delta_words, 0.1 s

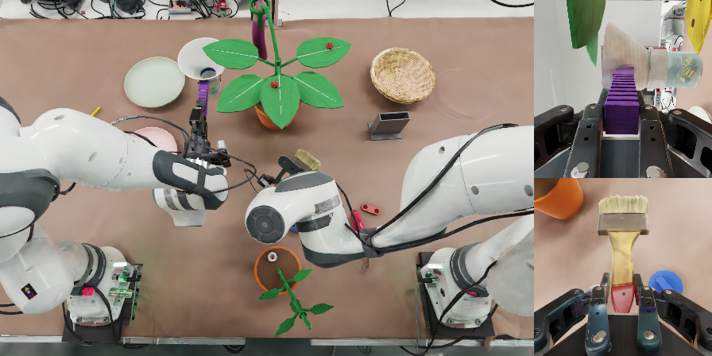R 38 861 285, 14 88 46, 77 19 -60, 30. L -202 827 529, 4 -6 100, 1 100 6, 23. Camera 1053, -1 94 35, 100 1 0

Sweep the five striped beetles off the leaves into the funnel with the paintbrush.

R left 28 down 44 near 10 tipaway 1 ccw 4 tipright 5 close 30 L right 0 tipaway 0 close 23
